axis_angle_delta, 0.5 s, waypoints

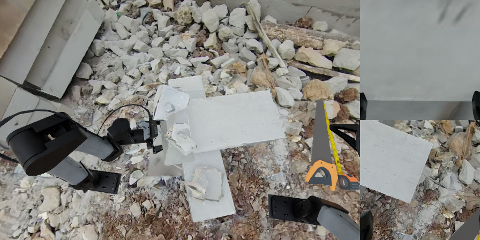R 244 -368 418, 51 39 -76, 61 -79 1, 98. L 219 114 171, 27 -93 -24, -96 -28 -1, 97. Camera 61 -2 822, 32 11 -94, 13 -99 -7

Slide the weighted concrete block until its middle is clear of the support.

right rotation: 0.64 -0.70 0.31 0.4; gripper: 9.8
left position: 1.7 -1.8 1.0; rotation: -0.34 -0.77 0.54 3.5; gripper: 9.8
